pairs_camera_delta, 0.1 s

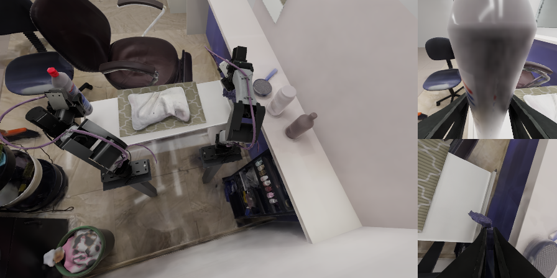R 112 -276 904, -1 -10 100, 82 -57 -5, 9. L -565 -176 748, -13 -85 52, 99 -6 14, 53. Camera 888, 12 -39 -91

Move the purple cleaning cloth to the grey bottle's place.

R: position x=+15 y=+34 z=+0 rotation rx=-0.3 ry=-0.8 rz=+1.7 grip=-9 | L: position x=+18 y=-25 z=+16 rotation rx=-0.6 ry=+1.8 rz=+4.4 grip=-40
